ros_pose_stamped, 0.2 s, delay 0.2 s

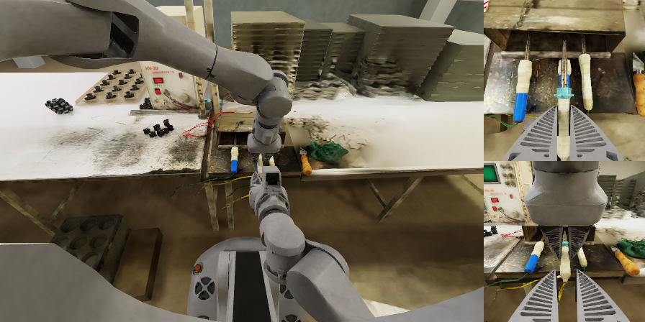R 235 -49 65, 92 1 -38, 1 -100 1, 33. L 321 -47 58, 37 1 -93, 1 -100 -1, 20. Camera -225 23 544, 75 0 -67, -1 -100 0
right_pose: {position: {x: 0.2353, y: -0.0490, z: 0.0650}, orientation: {x: 0.832, y: 0.007, z: 0.555, w: 0.000}}
right_gripper: {position: 0.0325}
left_pose: {position: {x: 0.3209, y: -0.0472, z: 0.0581}, orientation: {x: -0.982, y: -0.005, z: -0.190, w: 0.004}}
left_gripper: {position: 0.0204}

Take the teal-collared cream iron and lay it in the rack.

right_pose: {position: {x: 0.2594, y: -0.0467, z: 0.0589}, orientation: {x: 0.831, y: 0.006, z: 0.557, w: -0.002}}
right_gripper: {position: 0.0339}
left_pose: {position: {x: 0.3210, y: -0.0472, z: 0.0581}, orientation: {x: -0.982, y: -0.005, z: -0.190, w: 0.004}}
left_gripper: {position: 0.0000}
